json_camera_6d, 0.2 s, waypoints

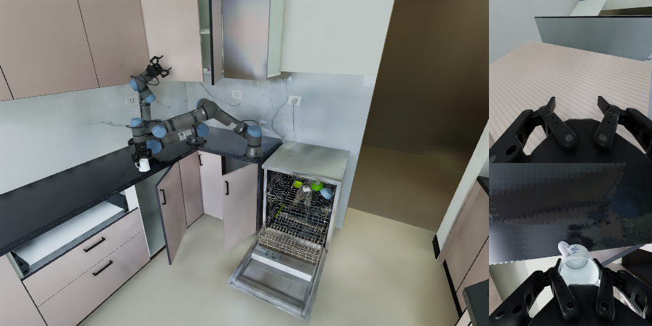R -702 9 1665, -3 91 42, 59 -32 74, 67. L -568 -747 1762, 71 -66 25, 56 74 38, 87. Camera 1652, 0 -90 -43
{"right": {"position": [-0.702, 0.009, 1.665], "rotation": [-0.806, -0.269, 0.528, 0.592, -0.321, 0.739], "gripper": 0.067}, "left": {"position": [-0.568, -0.747, 1.762], "rotation": [0.434, 0.133, -0.891, 0.559, 0.736, 0.382], "gripper": 0.087}}

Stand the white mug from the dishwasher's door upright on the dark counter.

{"right": {"position": [-0.732, -0.026, 1.737], "rotation": [-0.697, -0.317, 0.643, 0.717, -0.297, 0.630], "gripper": 0.026}, "left": {"position": [-0.568, -0.748, 1.762], "rotation": [0.435, 0.135, -0.890, 0.559, 0.735, 0.384], "gripper": 0.087}}
